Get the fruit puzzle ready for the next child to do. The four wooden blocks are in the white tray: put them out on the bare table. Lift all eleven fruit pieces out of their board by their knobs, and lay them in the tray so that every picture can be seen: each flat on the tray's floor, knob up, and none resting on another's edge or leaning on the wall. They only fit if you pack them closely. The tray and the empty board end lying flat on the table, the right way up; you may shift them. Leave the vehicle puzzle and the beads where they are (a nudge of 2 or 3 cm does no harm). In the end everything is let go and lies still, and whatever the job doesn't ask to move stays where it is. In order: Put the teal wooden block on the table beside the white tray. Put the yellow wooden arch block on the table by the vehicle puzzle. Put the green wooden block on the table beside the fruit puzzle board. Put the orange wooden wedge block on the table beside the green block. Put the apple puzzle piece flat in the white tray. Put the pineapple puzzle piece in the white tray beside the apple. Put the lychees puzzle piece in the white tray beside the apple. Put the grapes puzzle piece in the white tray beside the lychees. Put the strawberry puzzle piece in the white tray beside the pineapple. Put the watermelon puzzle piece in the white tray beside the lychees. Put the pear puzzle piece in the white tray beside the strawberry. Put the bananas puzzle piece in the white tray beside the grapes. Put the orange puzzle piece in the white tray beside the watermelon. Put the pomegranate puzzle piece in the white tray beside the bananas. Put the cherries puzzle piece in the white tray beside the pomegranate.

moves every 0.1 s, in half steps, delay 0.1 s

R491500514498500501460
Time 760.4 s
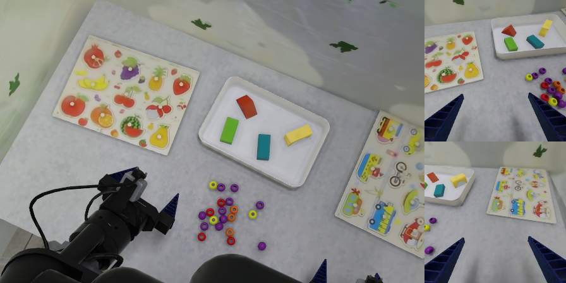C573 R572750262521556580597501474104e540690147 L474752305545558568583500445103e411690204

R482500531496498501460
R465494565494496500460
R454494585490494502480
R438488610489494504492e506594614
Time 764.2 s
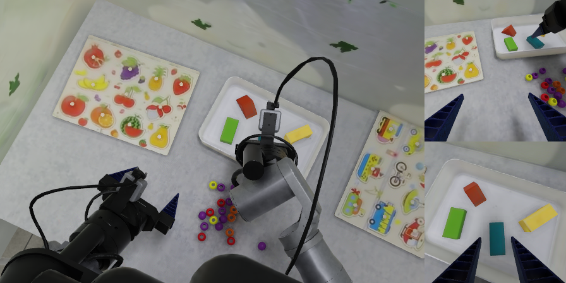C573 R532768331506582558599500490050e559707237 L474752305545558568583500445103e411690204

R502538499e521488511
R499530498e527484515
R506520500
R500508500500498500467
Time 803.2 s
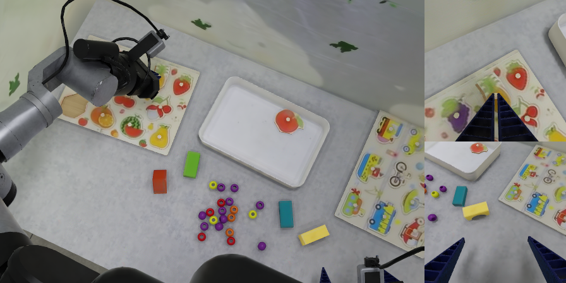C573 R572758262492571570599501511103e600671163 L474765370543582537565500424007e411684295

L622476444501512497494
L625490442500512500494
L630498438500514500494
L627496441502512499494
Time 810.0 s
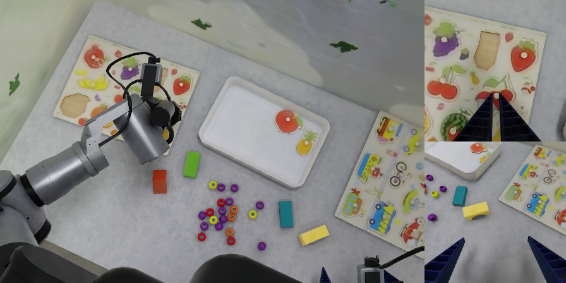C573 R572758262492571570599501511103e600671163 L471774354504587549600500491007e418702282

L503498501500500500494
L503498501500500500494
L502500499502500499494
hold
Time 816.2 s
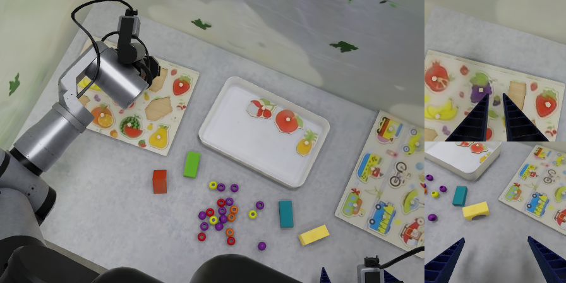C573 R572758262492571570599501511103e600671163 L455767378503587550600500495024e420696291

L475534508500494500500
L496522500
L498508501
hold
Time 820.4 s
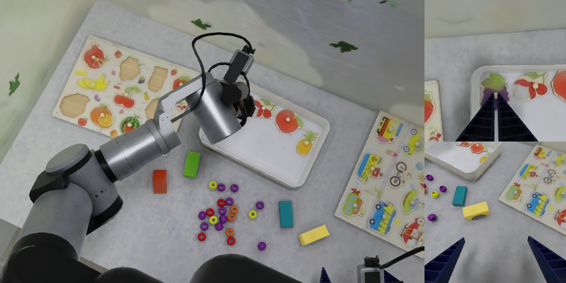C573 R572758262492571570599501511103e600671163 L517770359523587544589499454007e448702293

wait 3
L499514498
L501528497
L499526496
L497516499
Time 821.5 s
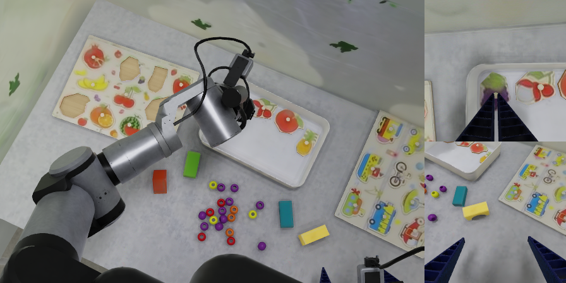C573 R572758262492571570599501511103e600671163 L517774359523587544589500454009e449702292

L499500498500500500509
hold
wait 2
L498484501
L498470501
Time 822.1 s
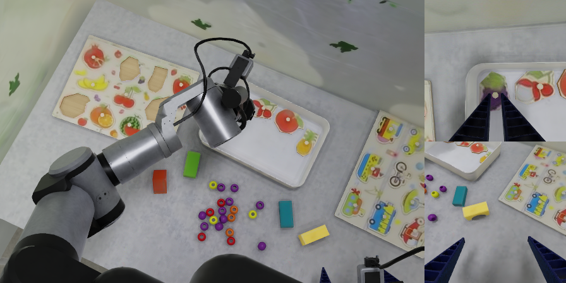C573 R572758262492571570599501511103e600671163 L517774358523587544588500453018e448702293

L493444505500502500507
L488422507500506500507
L447440523502528499500
L407468532501548497500
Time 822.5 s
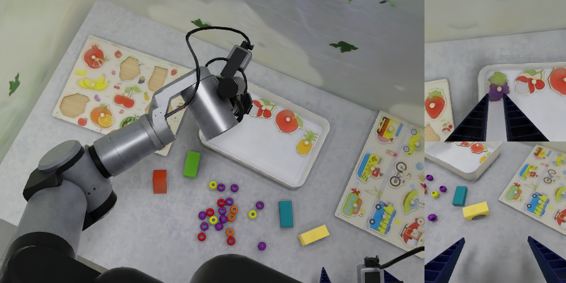C573 R572758262492571570599501511103e600671163 L513762360528587541582500443024e440698295

L378498539502550499500
L386510538502550499500
L401534532500538500500
L421544529500528500500
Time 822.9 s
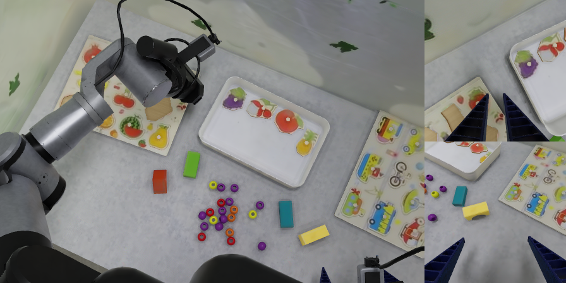C573 R572758262492571570599501511103e600671163 L490764367542586528556501417024e425693297

L456544513498514501500
L477536511498502501500
L499518503
L498506501
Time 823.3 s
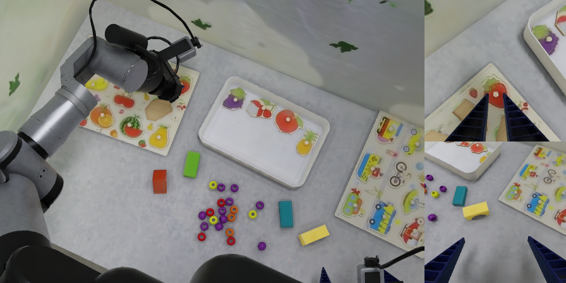C573 R572758262492571570599501511103e600671163 L484771368543587524549500413024e424692297

hold
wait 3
L503506501
L502516499
L501516497
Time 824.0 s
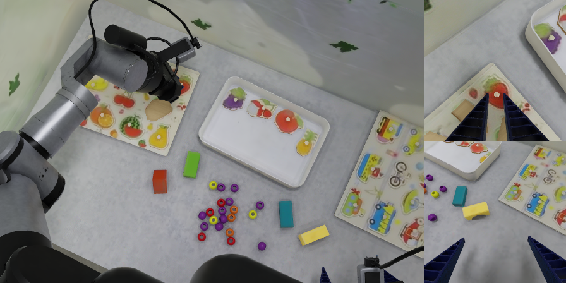C573 R572758262492571570599501511103e600671163 L484773368543587524549500413024e425692297

L499510498
L498506501
hold
L500500500500500500475
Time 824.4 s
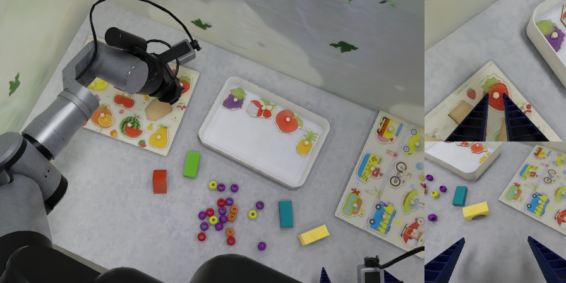C573 R572758262492571570599501511103e600671163 L484774368543587524550500413024e425693297

L502498499500500500475
L502498499500500500489
L500500500500500500493
L500500500500500500493
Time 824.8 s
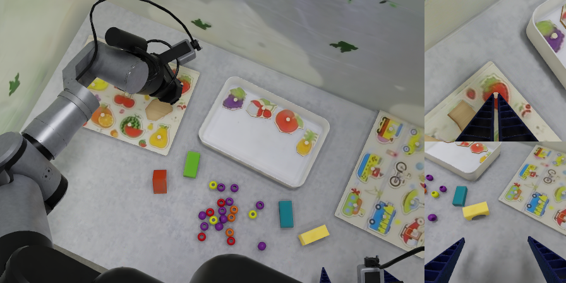C573 R572758262492571570599501511103e600671163 L484774368543587524550500413007e425693297

L500500500500500500493
L500492500
L500484500
L509462494
L519448488500498500493
L558450467503496501493
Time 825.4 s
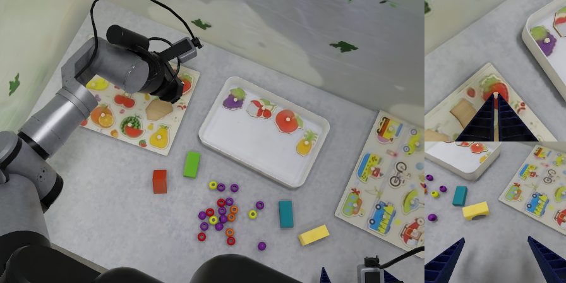C573 R572758262492571570599501511103e600671163 L486767367543587524551499414007e424692297

L589460443503492501493
L616478424501494497493
L619490421500494500493
L621496420500492500493
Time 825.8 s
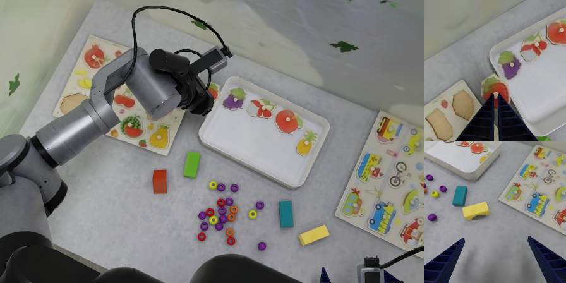C573 R572758262492571570599501511103e600671163 L507763354540587528558500419007e430696295

L624494423502492499493
L621500420500492500493
L620500423500492500493
L603514434500492500493
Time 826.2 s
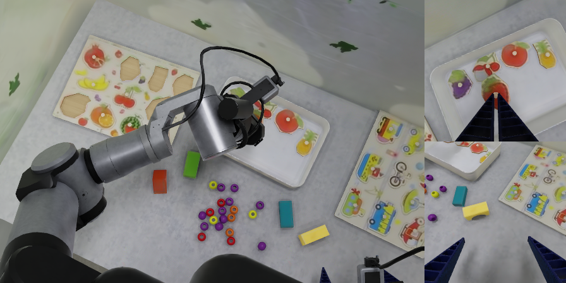C573 R572758262492571570599501511103e600671163 L533762338538587532564500423007e446702292

L589528443500492500493e582518468
L551538465e553512475
L523540482
L500526500
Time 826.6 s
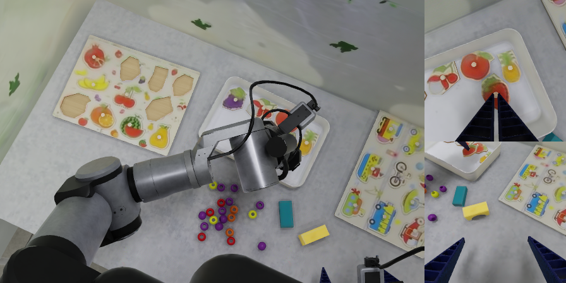C573 R572758262492571570599501511103e600671163 L545769330537587533567500425007e458705288

L501508497
hold
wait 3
L500514500
L499526498
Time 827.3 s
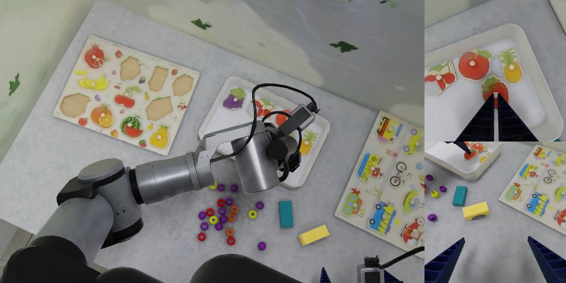C573 R572758262492571570599501511103e600671163 L546771330538586534567500426007e459705287

L497526497
L497518499
L499508498e498492512
L499504498e496492512
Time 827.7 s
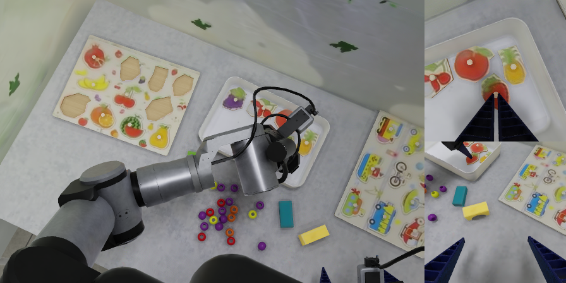C573 R572758262492571570599501511103e600671163 L545774329537587533567499426007e459705287

L498500501501502502514
L497500499500500500512
L497500499500500500509
hold
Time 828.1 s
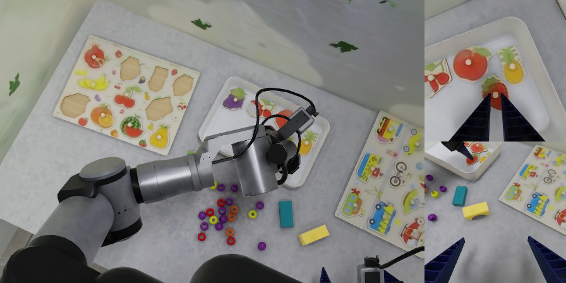C573 R572758262492571570599501511103e600671163 L545774329537587533567500426018e459704288

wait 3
L492484501
L488466503500498500500
L460452507499490498506
L429446511499484498506
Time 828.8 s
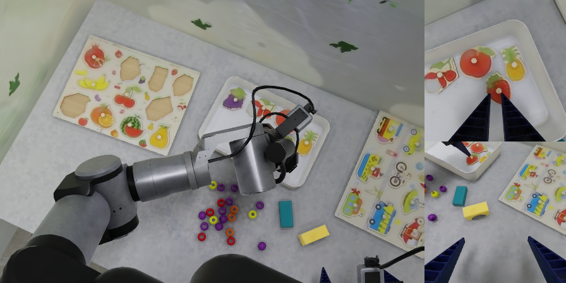C573 R572758262492571570599501511103e600671163 L541768330536587535569500428021e453704289

L394464516500478500500
L379480515499474498500
L369494517500472500500
L370496519500472500500
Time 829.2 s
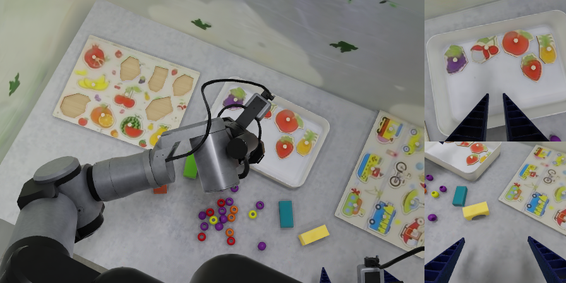C573 R572758262492571570599501511103e600671163 L516763334529587541581500442024e436705287

L370498519500474500500
L370498519500474500500
L369500517499472498500
L370500519499472498500
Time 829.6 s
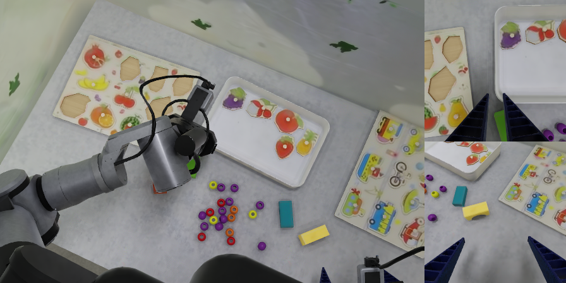C573 R572758262492571570599501511103e600671163 L488763338520587546591500459024e417702280

L367502518500472500500e428482449
L368502520500472500500e436480446
L384518516500474500500
L401528515500478500500
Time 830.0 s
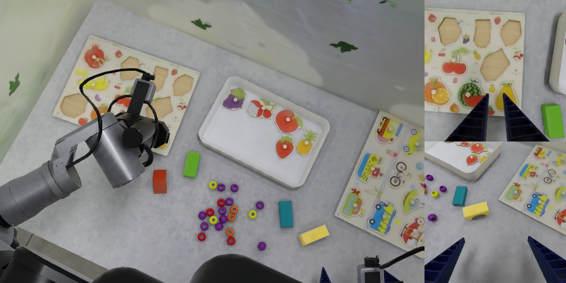C573 R572758262492571570599501511103e600671163 L462765342511587549597500478024e404699272

L436536508500488500500
L468538506500494500500
L490524502
L497508499
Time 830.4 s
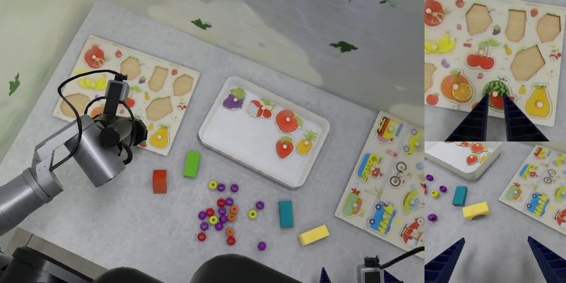C573 R572758262492571570599501511103e600671163 L453771343508587549599500484024e401698267

hold
hold
L501508502
L501518502
L501516502
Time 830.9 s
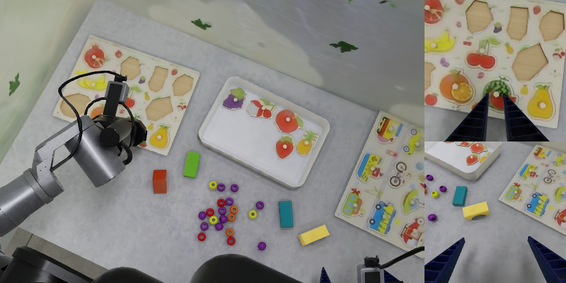C573 R572758262492571570599501511103e600671163 L453773343508587549599500484024e401698267

L500510500
L501504502
hold
L502500499500500500476
